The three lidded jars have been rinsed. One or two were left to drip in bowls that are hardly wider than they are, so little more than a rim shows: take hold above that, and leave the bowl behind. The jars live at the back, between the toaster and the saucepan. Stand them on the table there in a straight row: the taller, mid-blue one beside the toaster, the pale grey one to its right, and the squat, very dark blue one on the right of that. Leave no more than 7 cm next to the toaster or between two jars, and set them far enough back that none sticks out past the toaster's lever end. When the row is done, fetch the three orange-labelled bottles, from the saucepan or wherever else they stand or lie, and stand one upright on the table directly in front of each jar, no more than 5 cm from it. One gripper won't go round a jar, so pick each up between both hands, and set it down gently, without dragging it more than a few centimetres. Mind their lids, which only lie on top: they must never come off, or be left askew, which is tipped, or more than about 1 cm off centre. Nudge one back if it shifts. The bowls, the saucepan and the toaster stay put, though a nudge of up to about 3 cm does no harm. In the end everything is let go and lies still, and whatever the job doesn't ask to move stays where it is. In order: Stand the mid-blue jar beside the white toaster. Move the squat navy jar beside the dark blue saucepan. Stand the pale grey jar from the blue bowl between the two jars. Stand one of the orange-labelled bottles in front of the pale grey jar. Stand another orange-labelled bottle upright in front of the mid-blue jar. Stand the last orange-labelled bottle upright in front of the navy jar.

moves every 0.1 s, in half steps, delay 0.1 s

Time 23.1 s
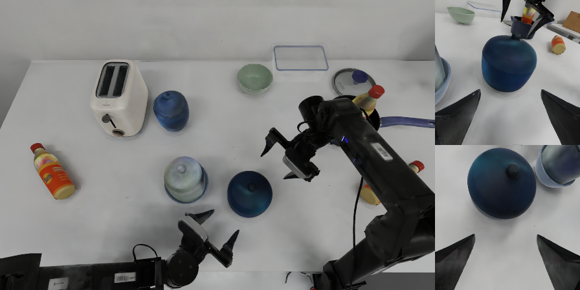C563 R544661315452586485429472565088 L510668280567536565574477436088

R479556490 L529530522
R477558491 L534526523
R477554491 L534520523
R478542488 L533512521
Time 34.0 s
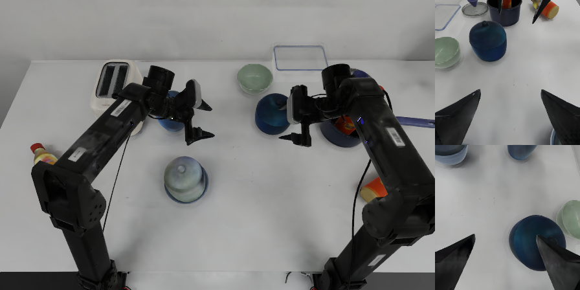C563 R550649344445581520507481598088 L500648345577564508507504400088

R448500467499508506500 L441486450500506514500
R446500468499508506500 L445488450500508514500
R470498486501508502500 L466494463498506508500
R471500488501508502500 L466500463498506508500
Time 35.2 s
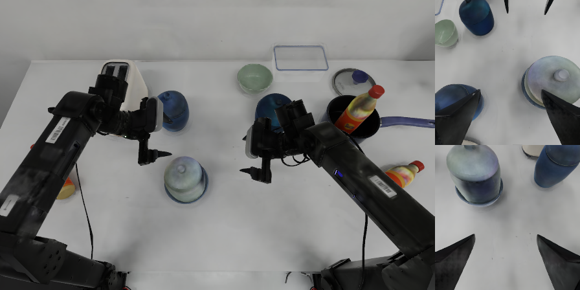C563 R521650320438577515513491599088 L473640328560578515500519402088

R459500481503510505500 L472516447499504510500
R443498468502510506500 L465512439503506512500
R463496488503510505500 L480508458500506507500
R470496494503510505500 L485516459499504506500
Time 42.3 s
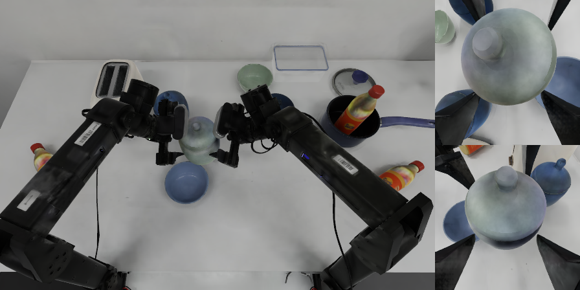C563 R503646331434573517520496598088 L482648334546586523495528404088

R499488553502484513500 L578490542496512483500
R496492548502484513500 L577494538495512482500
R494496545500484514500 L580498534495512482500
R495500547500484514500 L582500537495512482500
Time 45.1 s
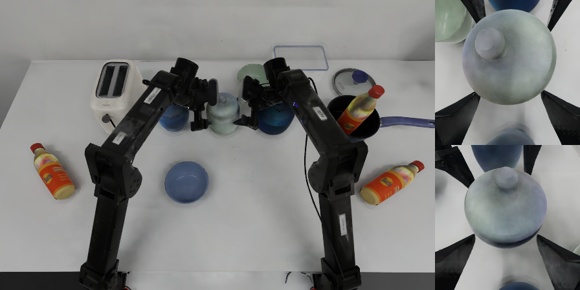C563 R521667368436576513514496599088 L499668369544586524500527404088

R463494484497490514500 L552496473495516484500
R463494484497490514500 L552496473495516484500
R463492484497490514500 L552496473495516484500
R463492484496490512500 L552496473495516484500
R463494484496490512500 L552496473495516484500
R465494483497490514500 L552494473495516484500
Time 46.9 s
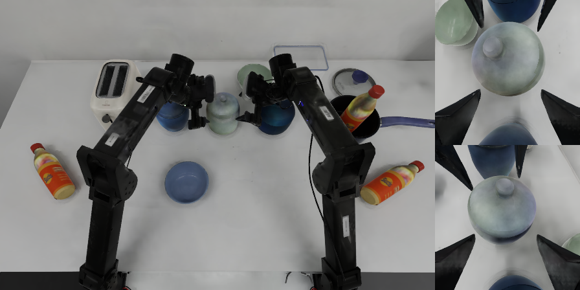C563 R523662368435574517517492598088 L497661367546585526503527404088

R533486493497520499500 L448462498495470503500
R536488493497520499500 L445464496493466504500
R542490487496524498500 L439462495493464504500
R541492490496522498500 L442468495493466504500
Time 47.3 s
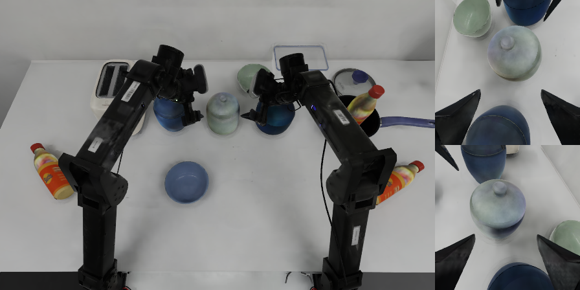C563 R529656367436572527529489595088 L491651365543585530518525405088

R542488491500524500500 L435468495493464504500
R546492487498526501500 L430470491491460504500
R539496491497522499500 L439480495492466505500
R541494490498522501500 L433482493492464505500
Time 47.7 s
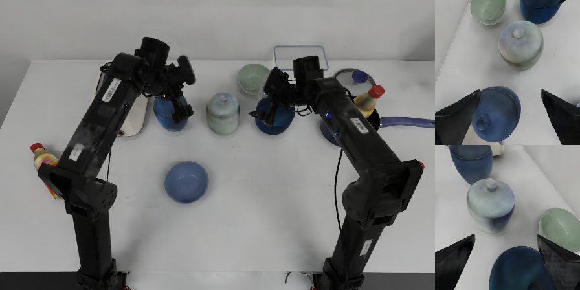C563 R536650366439570539542487590088 L482642362538586534536520409088

R549498484497526502500 L427482491491460504500
R540502488496522501500 L437484496493468504500
R542500491497522499500 L432490494493466504500
R547504484498526501500 L421494489489462505500
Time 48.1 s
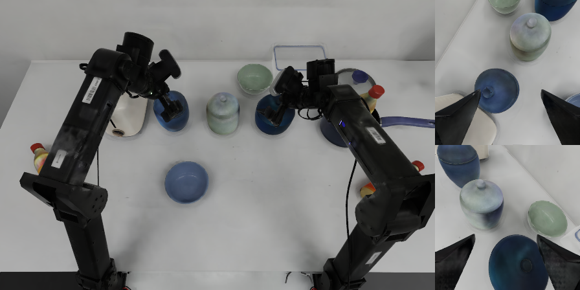C563 R542647365443567548553485583088 L473638360532588536552515416088

R539506486497520499500 L438494493493470504500
R544504490498522501500 L435498492492468505500
R549508484497526502500 L423504488489462505500
R539508486497522502500 L435504492491470504500
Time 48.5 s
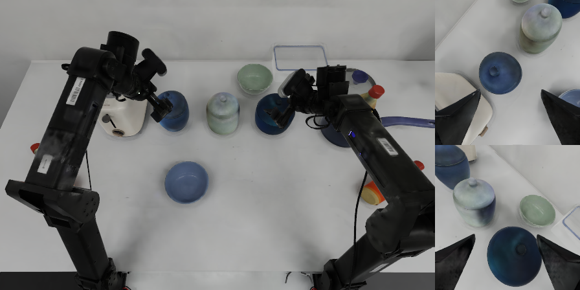C563 R549645363448564557564485576088 L464636357527590535565510425088

R542506487498522501500 L430506491491468504500
R548510483498524504500 L424510486489464505500
R542512487497520502500 L436508489492470505500
R543510489498522501500 L430510488492468505500
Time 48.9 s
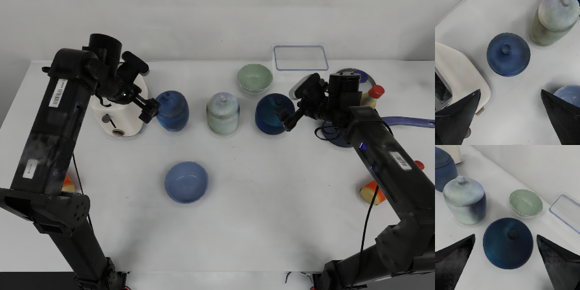C563 R556643360454561565573485566088 L454636354522592534578504437088

R547514484497526502500 L421516485488464503500
R541512485497522502500 L433514489491470504500
R543512486499522503500 L429516487491470504500
R548516483498524504500 L426520482489466505500
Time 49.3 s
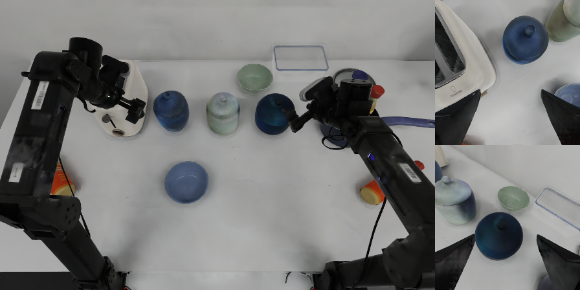C563 R563642358461558571581485556088 L444637351518593531587500451088

R543516486497522502500 L435516485491470504500
R543514486497522502500 L430518484489470505500
R546516482498524504500 L422522479488466503500
R542516484498522504500 L433520482489472505500
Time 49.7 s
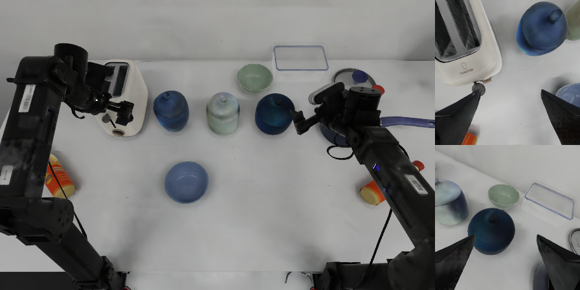C563 R570642356468556577588486546088 L434640347514595527594496466088

R543516486499524503500 L430522481489470505500
R548518483499524503500 L425526477488468503500
R543516486497522502500 L430522481489470505500
R543516486498522504500 L429522479489470505500
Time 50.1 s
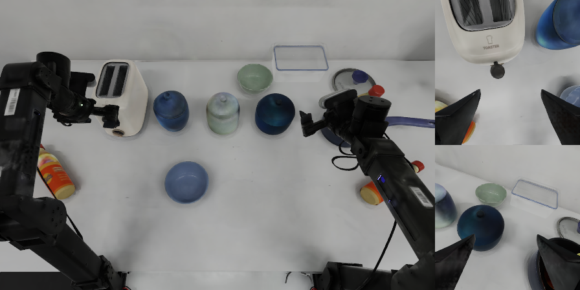C563 R577642354477553582593488534088 L423643344511597523598492483088

R548518483498524504500 L425526477488468503500
R544520483498522504500 L433526477489472505500
R543518486498524504500 L430526477489470505500
R547520484499526506500 L426528474486468504500
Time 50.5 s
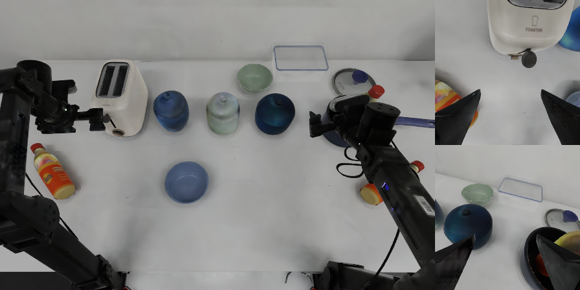C563 R584643352486550585597490522088 L413646340510598519600490500088

R543518486498522504500 L431524478489472505500
R545518485499522503500 L428528473486470504500
R548520483499524503500 L424530471485468503500
R542520484498522504500 L432528473486472504500
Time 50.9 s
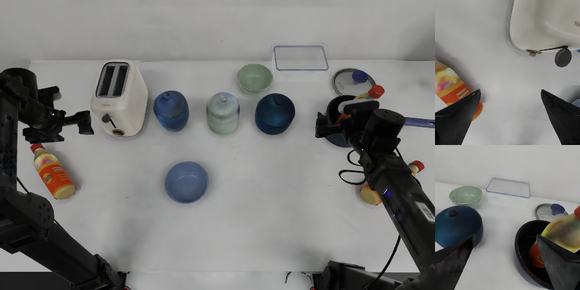C563 R591643350495547588599493510088 L403650337509599515598489517088

R545518485498524504500 L431526471486470504500
R549520484499526506500 L427528469486468504500
R545520485498524504500 L434526472486472504500
R546520487499524503500 L429524468484470505500
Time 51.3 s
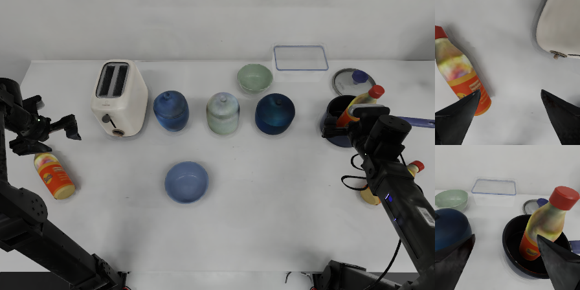C563 R598644348505545589600495497088 L393654332508599510593488535088

R548518485501524504500 L429524468484470505500
R543518486498522504500 L435522471487472506500
R539518486498520504500 L439518473487476506500
R533520488498518504500 L446514476489478505500
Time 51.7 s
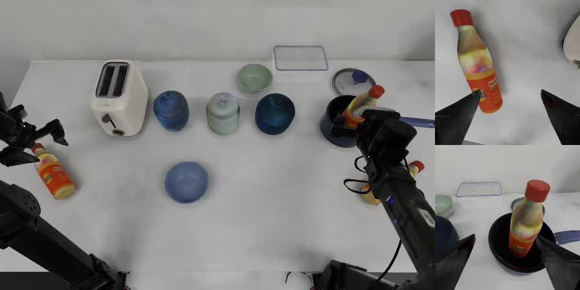C563 R605645347514543589599498485088 L383658328508599506586490550088

R531520489497518502500 L451514477489480505500
R529518490497516502500 L459512477490484507500
R525520491497512502500 L462510479490486507500
R518520491494510502500 L469508482493490507500
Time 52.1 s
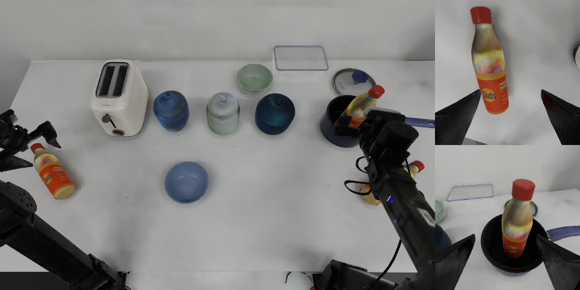C563 R609645346520541589598500478088 L377660327509600504580491559088

R515520490494508502500 L470508484493492507500
R515520490494508502500 L470510484492490505500
R518520491494510502500 L469510482492490505500
R518520491494510502500 L468510480490490507500
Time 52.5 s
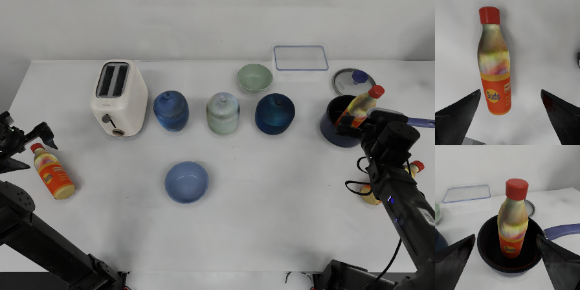C563 R611645346522540589597501475088 L375660326509600503578491562088

R518520491494510502500 L469508482493490507500
R513520491494508502500 L476506485493494507500
R511518491493506500500 L480506487493496507500
R508518490494504499500 L482506488493496507500
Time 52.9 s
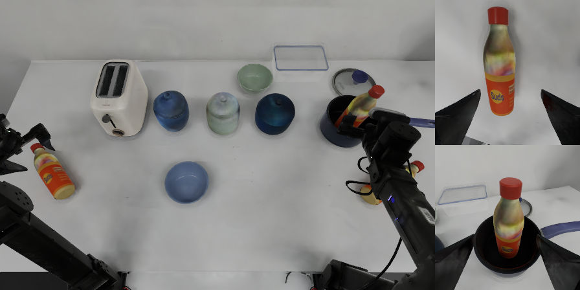C563 R612646346524540588596502473088 L373661325509600502576492565088

R508518490494504499500 L481506489493496507500
R506518491493504500500 L481504489493496507500
R506516491493504500500 L480504487493498507500
R505516492494504499500 L488502489495498503500
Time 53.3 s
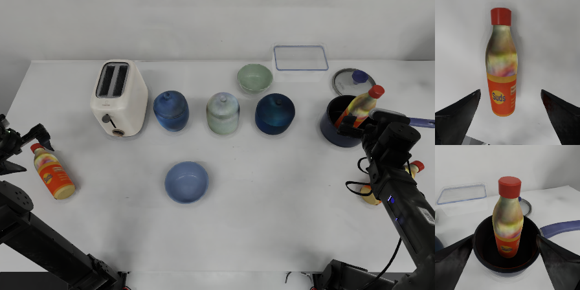C563 R613646346525541588596502472088 L372661324507600501576494565088

R504510495 L494502494
R502504499
hold
hold
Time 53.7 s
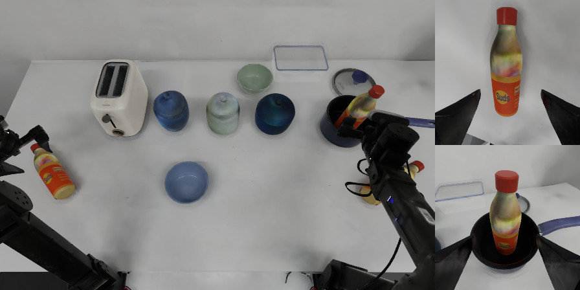C563 R613648345526542587596501471088 L371662323506600499575496566088

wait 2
R504506514 L498516501
R506514527 L497532502
R512522544 L495556503
R516522557 L493570504
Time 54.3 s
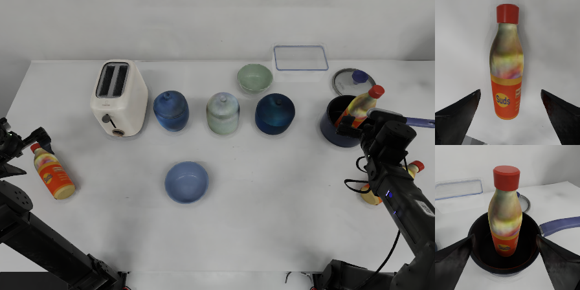C563 R614650348526543586596501470088 L371665323507600499575496566088

R517522558 L493570504
R516520557 L496564505
R515516548 L498554504
R512514540 L501548504
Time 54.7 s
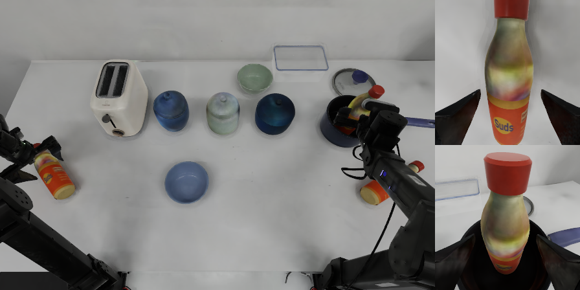C563 R617655359526543586596501470088 L371678323507600498575496566088

R507508522503498501460 L499530503501500502460
R503502508501500502460 L498512501501500502460
R502498503500500500474 L498502501501500502474
R501498502500500500484 L501502502500500500485
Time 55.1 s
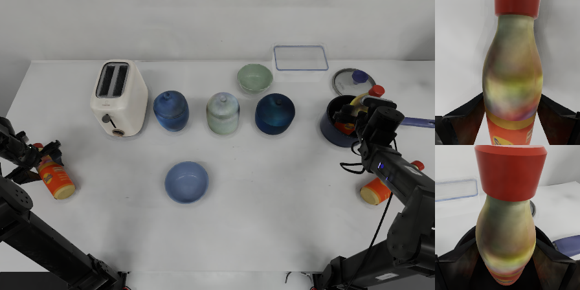C563 R618657363526543586596501471065 L370682323506600499575496566064

R501498502503500501484 L500502500500500500485
R501498502503500501484 L500502500500500500485
hold
hold
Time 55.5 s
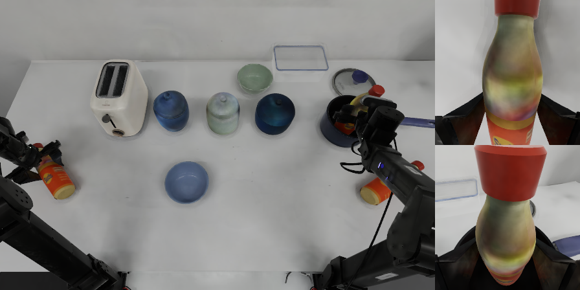C563 R619657363526543586596501471065 L370682323506600499575496566064

R501488502 L500492500
R500478500 L500482500
R500456500 L502464499
R500432500 L502446499
R501404504 L502438499
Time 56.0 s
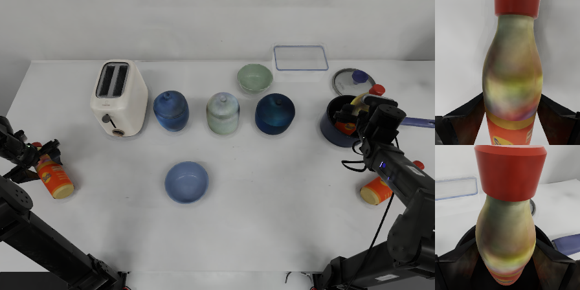C563 R618655362526546585596501471065 L370680323506600498575496566064

R501388504506500498490 L503434498
R501410502 L503454498
R500442500 L504476495
R499464498 L502488496
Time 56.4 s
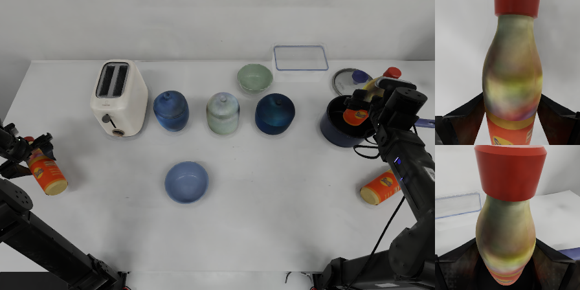C563 R619640363526544586595501470065 L370672324506600498575496566064

R500466500 L502488499
R499458503508500497490 L502488499
R501454504509500496490 L502488499
R499456503508498497490 L500490500
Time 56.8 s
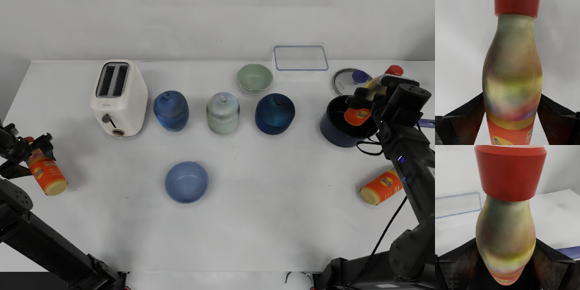C563 R619638362526546585595501470065 L370672323507600498575496566064

R499458503506498498490 L500492500
R499464503508500497490 L500496500
R499468503508500497490
R499472503508500497490
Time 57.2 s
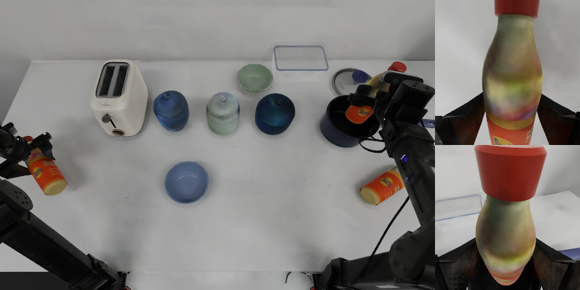C563 R619636362526546585596501470065 L371671323506600498575496566064

R499472503508498497490
R501472504508498497490
R501472504508500497490
R498476504506500498490
R499484503
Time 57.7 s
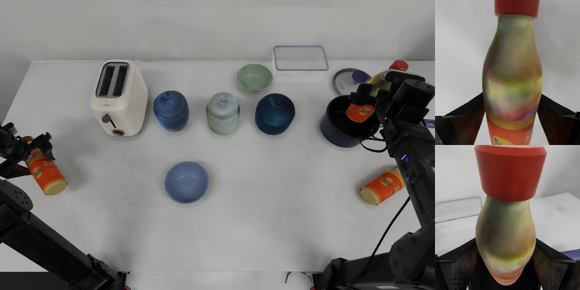C563 R619634362526545586596501470065 L371671323506600498575496566064

R499492503
hold
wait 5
R486496497500496500490 L513496501507502503490
R472494494500492500490 L524494504512506504490
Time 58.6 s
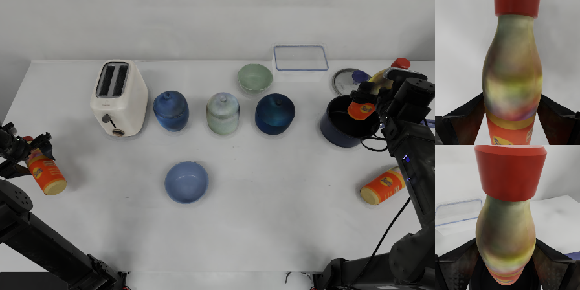C563 R619632363526543586596501471065 L371670323506600499575496566064

R449490488500488500490 L543488508522510505490
R433492482497484499490 L558488512529516505490
R450498485496486501490 L542490513523514502490
R450502482496486501490 L541490516524514504490
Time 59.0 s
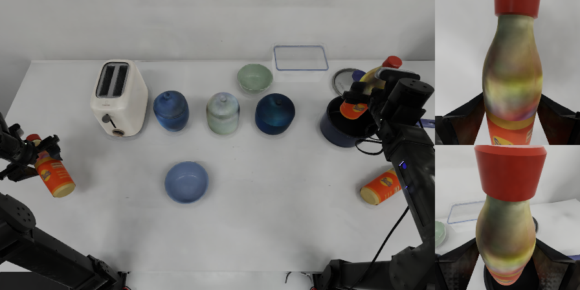C563 R609628361519542589598501478065 L379667323503599510579491561064

R440506477496486501490 L550492515529516507490
R445506481496488501490 L544490512525514505490
R443504482497486499490 L546484520529514505490
R440508477496484498490 L553486518530516506490
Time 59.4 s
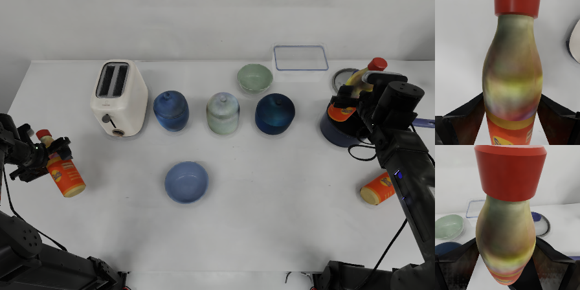C563 R599627358511542590599502487065 L388665323502597524584485553064

R448508479496486498490 L546486515525514505490
R444508480496486501490 L550484522529514505490
R439512476496486501490 L554484520533516507490
R445514478496488501490 L546484520529514505490
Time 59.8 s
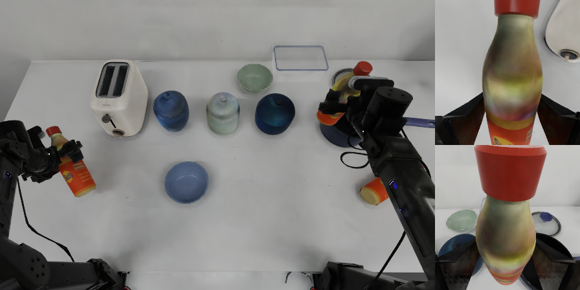C563 R588627355503542591600501496065 L398663324501592538589482543064

R445514478496488501490 L545480525531514504490
R439516476496486501490 L551480524532514505490
R448516479497488499490 L549482523528512503490
R446518480497486499490 L549478528531514504490
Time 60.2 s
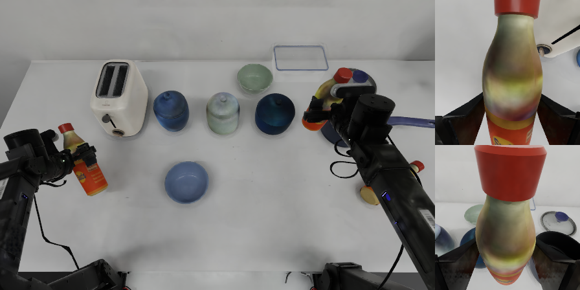C563 R576629351494543590600501506065 L408661325502585552592479532064

R439518480497486499490 L554478527535514506490
R446512483497488499490 L545478525532514505490
R444512484498488501490 L545474528532512505490
R440516482498488501490 L553472530535514506490
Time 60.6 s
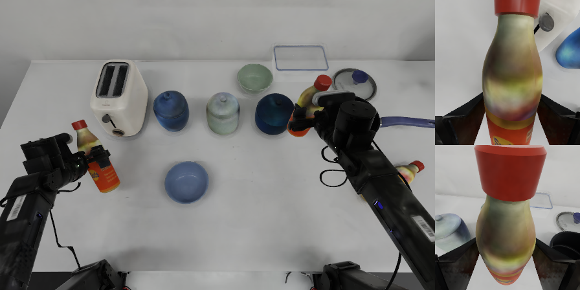C563 R565631348486544589599501515065 L417659327505577564595477520064

R447518485498488501490 L547474529532514505490
R445516486498488501490 L547472531535512506490
R441516486500486500490 L552470533538512506490
R447516489500488500490 L547470529534512504490
